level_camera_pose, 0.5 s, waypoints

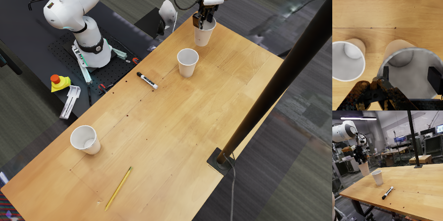R 143 704 733, 3 100 3, 65 -4 76, 57. Camera 893, -1 90 44, 100 2 0
R536676433503600503565496576057

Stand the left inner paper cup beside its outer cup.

R537685432501600500567499574056
